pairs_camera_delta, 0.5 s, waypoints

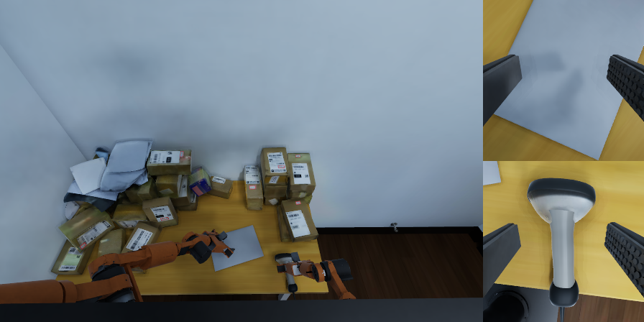R 206 447 986, -6 35 93, 99 -10 11, 72. L -64 383 1064, 35 36 86, 65 57 -50, 73. Base. Camera 1109, 0 -66 -75

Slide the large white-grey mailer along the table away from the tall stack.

R: position x=+2 y=+16 z=+15 rotation rx=-1.1 ry=+0.1 rz=-0.1 | L: position x=-2 y=+11 z=+14 rotation rx=+0.0 ry=-0.1 rz=+0.5 | base forward=+0 left=+0 turn_left=+0.0
